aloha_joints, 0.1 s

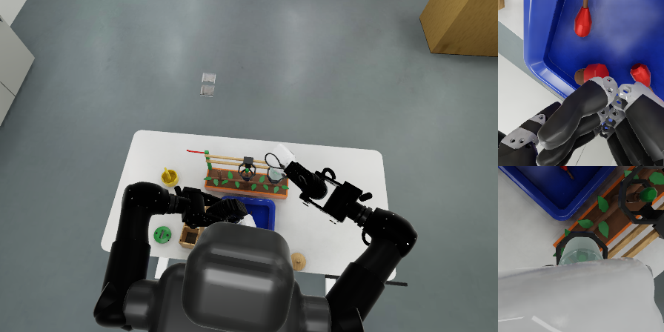R joints 83 -38 8 93 -109 32 -9, 468 -115 212, 0 1 -100, 73 69 1, 49, tips -37 123 192, -34 193 197, -41 131 146, -61 134 136, -82 139 129. L joints -82 5 12 -87 74 -33 15, 229 -2 62, -67 12 -73, 38 -79 -48, 44, tips 52 106 186, 55 184 196, 56 125 144, 76 130 135, 97 134 126. Camera -5 -34 1180, 44 2 -90, 8 -100 2
[-1.432, 0.079, 0.202, -1.514, 1.291, -0.576, 0.265, 0.46, 0.052, 0.106, 0.186, 0.055, 0.184, 0.196, 0.056, 0.125, 0.144, 0.076, 0.130, 0.135, 0.097, 0.134, 0.126, 1.440, -0.660, 0.145, 1.626, -1.906, 0.551, -0.157, 0.53, -0.037, 0.123, 0.192, -0.034, 0.193, 0.197, -0.041, 0.131, 0.146, -0.061, 0.134, 0.136, -0.082, 0.139, 0.129]

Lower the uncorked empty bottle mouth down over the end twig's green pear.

[-1.411, 0.083, 0.177, -1.515, 1.308, -0.597, 0.274, 0.52, 0.052, 0.106, 0.186, 0.055, 0.184, 0.196, 0.056, 0.125, 0.144, 0.076, 0.130, 0.135, 0.097, 0.134, 0.126, 1.426, -0.650, 0.137, 1.621, -1.914, 0.539, -0.162, 0.00, -0.037, 0.123, 0.192, -0.035, 0.192, 0.197, -0.041, 0.131, 0.146, -0.061, 0.134, 0.136, -0.082, 0.139, 0.129]
